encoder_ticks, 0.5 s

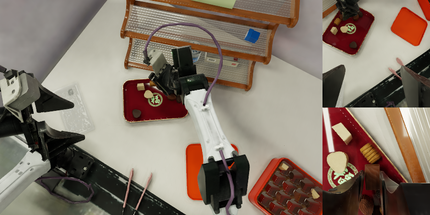R joints 44 148 131 -38 -28 -35, 402 149 40, 5 68 -73, 100 -7 0, 22. L joints -2 35 69 -68 35 5, 135 213 319, 70 -56 -44, -50 -83 24, 86. Camera 150 -2 761, 23 14 -96, 51 -86 0
2548,3735,3533,1610,1732,1649,22,2027,2447,2833,1279,2447,2108,86

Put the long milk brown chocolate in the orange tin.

2536,3604,3455,1566,1737,1659,16,2027,2447,2833,1279,2447,2108,86
